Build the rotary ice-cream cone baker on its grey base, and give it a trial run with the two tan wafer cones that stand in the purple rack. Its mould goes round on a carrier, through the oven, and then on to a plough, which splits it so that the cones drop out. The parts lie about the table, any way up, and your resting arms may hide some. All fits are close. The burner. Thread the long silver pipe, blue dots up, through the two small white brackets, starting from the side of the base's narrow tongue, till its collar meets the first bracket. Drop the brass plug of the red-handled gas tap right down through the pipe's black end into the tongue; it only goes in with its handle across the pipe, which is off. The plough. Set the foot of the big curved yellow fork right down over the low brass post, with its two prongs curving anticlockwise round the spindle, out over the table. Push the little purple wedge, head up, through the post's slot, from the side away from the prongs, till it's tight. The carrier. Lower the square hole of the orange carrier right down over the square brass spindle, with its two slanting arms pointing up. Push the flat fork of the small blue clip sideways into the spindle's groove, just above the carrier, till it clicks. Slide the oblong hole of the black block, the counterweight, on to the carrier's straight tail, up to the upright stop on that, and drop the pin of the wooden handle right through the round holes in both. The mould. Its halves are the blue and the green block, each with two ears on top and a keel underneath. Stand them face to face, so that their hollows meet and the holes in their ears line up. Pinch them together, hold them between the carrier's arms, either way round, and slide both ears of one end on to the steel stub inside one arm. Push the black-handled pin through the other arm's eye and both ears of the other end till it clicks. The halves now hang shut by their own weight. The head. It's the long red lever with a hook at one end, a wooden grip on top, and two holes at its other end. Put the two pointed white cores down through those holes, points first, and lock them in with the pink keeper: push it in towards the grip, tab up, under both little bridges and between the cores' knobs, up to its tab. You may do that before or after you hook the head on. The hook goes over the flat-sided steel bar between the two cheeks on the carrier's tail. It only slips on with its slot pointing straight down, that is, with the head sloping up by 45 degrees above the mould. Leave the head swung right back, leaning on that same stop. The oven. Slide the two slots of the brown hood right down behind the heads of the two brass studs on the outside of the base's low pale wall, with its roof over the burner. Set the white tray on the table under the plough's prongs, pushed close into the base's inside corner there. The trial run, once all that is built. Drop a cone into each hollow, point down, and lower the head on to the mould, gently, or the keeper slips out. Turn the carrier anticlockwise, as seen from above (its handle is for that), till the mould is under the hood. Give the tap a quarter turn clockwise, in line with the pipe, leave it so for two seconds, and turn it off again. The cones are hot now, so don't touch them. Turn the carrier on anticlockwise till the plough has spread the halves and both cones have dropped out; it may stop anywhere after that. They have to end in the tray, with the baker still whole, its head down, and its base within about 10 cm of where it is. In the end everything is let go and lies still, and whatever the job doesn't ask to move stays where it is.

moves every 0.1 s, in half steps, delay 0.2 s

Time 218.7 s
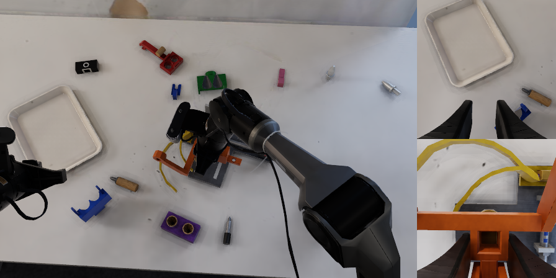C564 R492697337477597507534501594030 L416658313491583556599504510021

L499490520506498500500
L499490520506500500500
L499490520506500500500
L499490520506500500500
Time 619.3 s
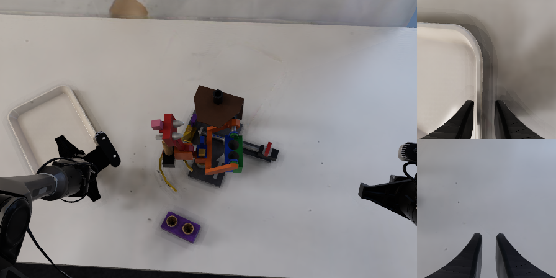C564 R578657306511579560599498484012 L417715337470584544546554429018

L506502508502502498494
L508502506502500498494
L508502506502500496494
L508484504
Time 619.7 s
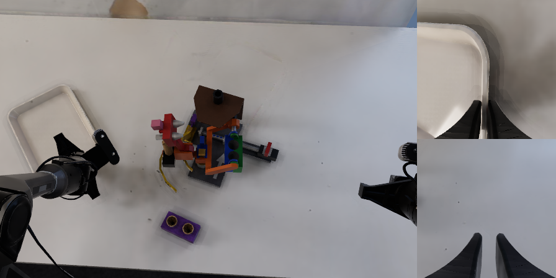C564 R578657306511579560599498484012 L416714338469583546546555430006

L508466504
L508460504
L508458508
L507468512
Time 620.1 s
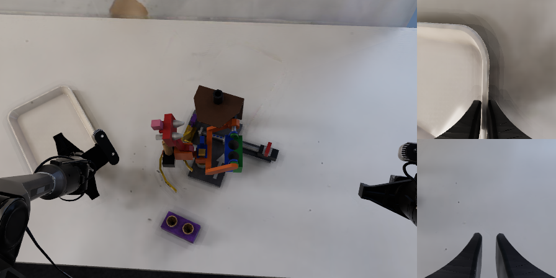C564 R578657306511579560599498484012 L416712337470584544546554429006

L505476516
L503480516
L503482516506500500495
L503482516506500500495
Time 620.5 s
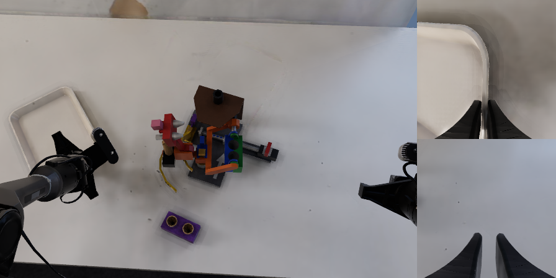C564 R578657306511579560599498484012 L417710337470585544546553428006

L503482516506500500495
L503482516506500500495
L503482516506500500495
L503484516506500500495
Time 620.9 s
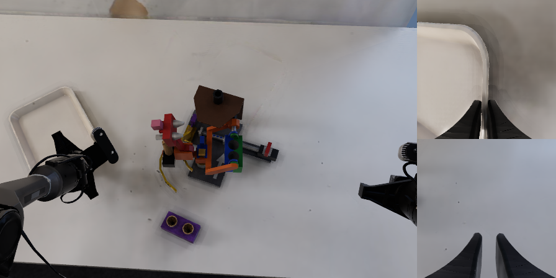C564 R578657306511579560599498484012 L417710337470585544546553428006

L503484516508500500495
L503484516508500500495
L503484516506500500495
L503484514
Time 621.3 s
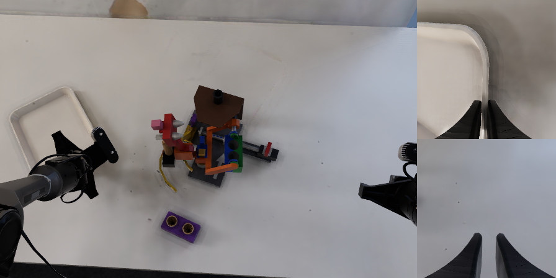C564 R578657306511579560599498484012 L417710337470585544546553429006

L503484514
L505484514506500500495
L503484514506500500495
L503484514506500500495
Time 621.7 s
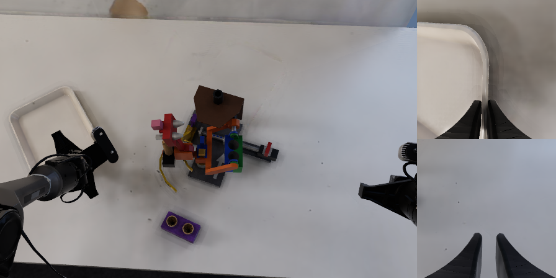C564 R578657306511579560599498484012 L417710337470585544546553429006

L503484514506500500495
L503486514506494500495
L503488514504488500495
L501490514504478500495
L501496510502470500495
L498500508500466500495
L498504504500464498495
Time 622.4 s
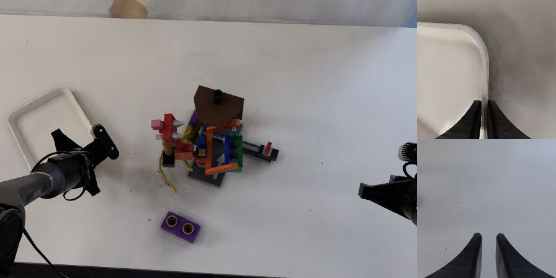C564 R578657306511579560599498484012 L417709338467584542550554432005

L496504504500464498495
L494504504500462500495
L494502506502462500495
L494502508502460498495
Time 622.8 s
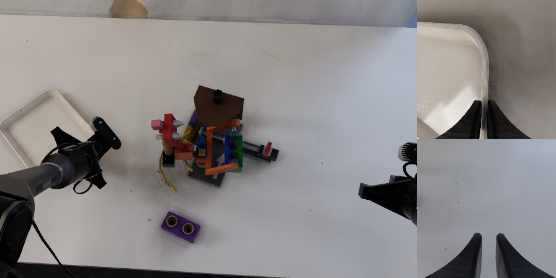C564 R578657306511579560599498484012 L416709340460584536560554441005

L492502508502462498495
L492500508502462498495
L490500509502462498495
L491500511502460498495
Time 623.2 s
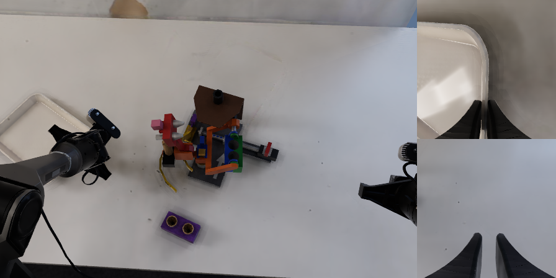C564 R578657306511579560599498484012 L415709342454584529569554453005

L491500511502460498495
L489500511502460498495
L485500511504460498495
L482500509504460498495
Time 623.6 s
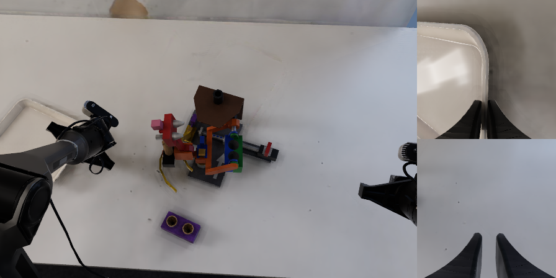C564 R578657306511579560599498484012 L414709344449584521576555465005

L482500509504462498495
L483500511504462498495
L488506509504470498495
L494512504504476498495
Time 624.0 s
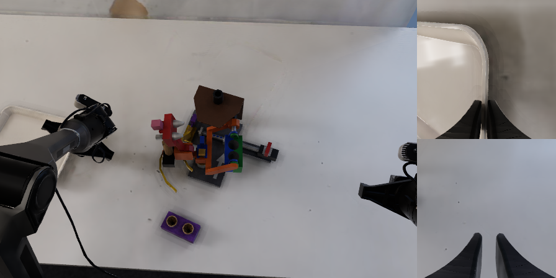C564 R578657306511579560599498484012 L411709346446583512581555479005

L498518502504482498495
L500516502504484498495
L498520502504486496495
L498522502504486496495
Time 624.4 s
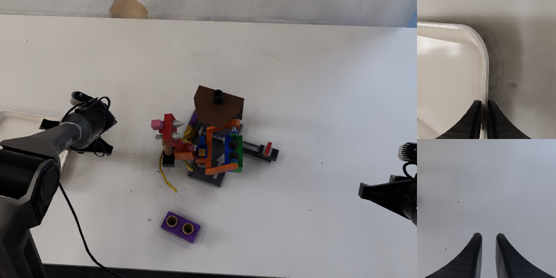C564 R578657306511579560599498484012 L409710347445583509581556484005

L500522502504486496495
L502520502504488496495
L502514502504490496495
L502512502504490496495
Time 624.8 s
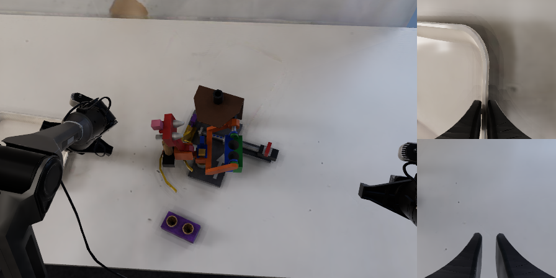C564 R578657306511579560599498484012 L409712347444583507581556485006

L502512502504490496495
L504510502504490496495
L504510502504490496495
L504510502504492496495
L504510502504492496495
L504510502504492496495
L504510502504492496495
L504508502504492496495
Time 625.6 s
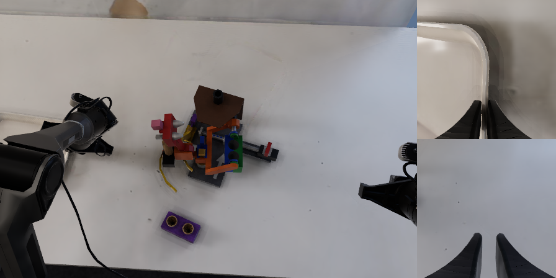C564 R578657306511579560599498484012 L409713347444582507581557486006

L504508502504492496495
L504508500504492496495
L504508500504492496495
L504508500504492496495
L504508500504492496495
L502508500504492496495
L502506500504492496495
L504502502504494496495
L504500502
L504500502
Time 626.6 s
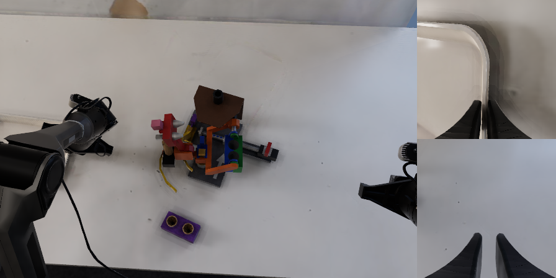C564 R578657306511579560599498484012 L408713347444583506582556488006

L504500502
L506500502
L506500502
L504500502
L504500502
L504500502
L506500502504498498518
L506500502504498498518
L508488500502500500512
L506476498496506504500
L510468497496510506500
